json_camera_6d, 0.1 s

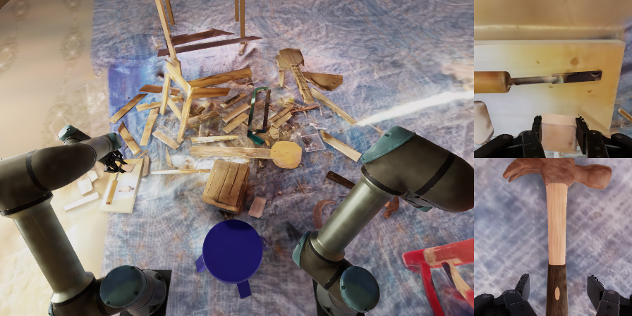R 623 146 1209, 2 55 83, -58 69 -44, 68. L -584 48 1293, 45 49 74, 0 -83 55, 41. Camera 1152, -3 -56 -83
{"right": {"position": [0.623, 0.146, 1.209], "rotation": [0.817, 0.469, -0.336, -0.577, 0.688, -0.440], "gripper": 0.068}, "left": {"position": [-0.584, 0.048, 1.293], "rotation": [-0.894, 0.246, 0.375, 0.002, -0.833, 0.553], "gripper": 0.041}}

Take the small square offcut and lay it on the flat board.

{"right": {"position": [0.625, 0.159, 1.227], "rotation": [0.816, 0.470, -0.337, -0.578, 0.688, -0.439], "gripper": 0.068}, "left": {"position": [-0.583, 0.056, 1.306], "rotation": [-0.894, 0.247, 0.374, 0.001, -0.833, 0.553], "gripper": 0.001}}
